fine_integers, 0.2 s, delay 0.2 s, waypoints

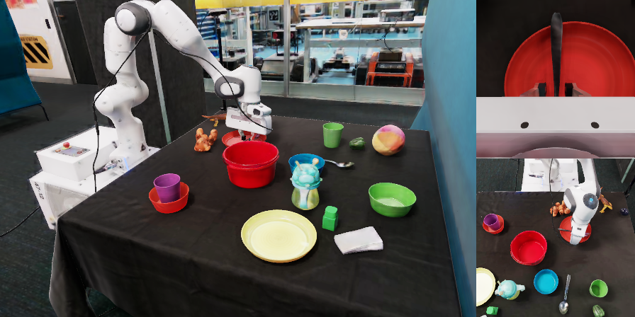R 494 130 29, -3 -14 -99, -98 18 0, 25. Camera 992 -922 541, -41 79 -46, 90 43 -6
49371,12951,2870,19337,-23285,1325,2546

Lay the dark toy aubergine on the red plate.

47765,16250,6302,18368,-24437,807,2552
